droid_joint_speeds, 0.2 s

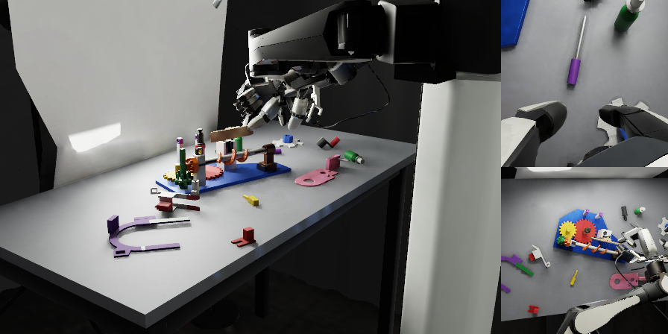R joints -36 -53 65 83 36 -107, 510 -273 84, 15 34 -93, 92 -40 1, 32, tips -12 -101 80, -12 -43 86, -23 -74 14, -41 -74 7, -58 -73 -5. L joints 14 -128 98 72 78 23, 466 -53 120, 1 51 -86, 98 -16 -9, 3, tips 15 -86 74, 14 -56 74, 18 -72 14, 35 -73 4, 53 -71 -3. Camera -527 1046 492, 64 -71 -31, -74 -67 0

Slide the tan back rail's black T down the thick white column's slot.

[0.00, 0.00, 0.00, 0.00, 0.00, 0.00, 0.61, 0.000, 0.000, 0.000, 0.000, 0.000, 0.000, 0.000, 0.000, 0.000, 0.000, 0.000, 0.000, 0.000, 0.000, 0.000, 0.01, 0.01, -0.01, 0.00, 0.00, 0.00, 1.00, 0.000, 0.000, 0.000, 0.000, 0.000, 0.000, 0.000, 0.000, 0.000, 0.000, 0.000, 0.000, 0.000, 0.000, 0.000]
